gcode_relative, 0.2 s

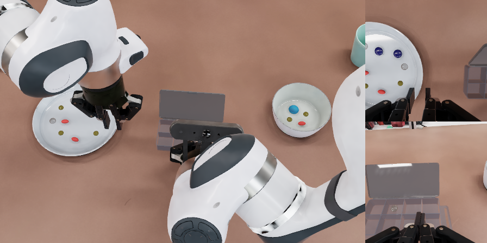R 446 -15 29, 79 -4 -62, -5 -100 0, 1. L 468 172 59, -1 1 -100, -5 -100 -1, 21. Camera -3 -6 854, 51 4 -86, 5 -100 -2

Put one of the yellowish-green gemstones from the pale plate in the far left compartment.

T1 G91 G1 X0.0 Y0.0 Z0.0 A0.0 B0.0 C0.0 S0.4
T2 G91 G1 X0.2 Y53.8 Z-3.0 A0.0 B0.0 C0.0 S21.1
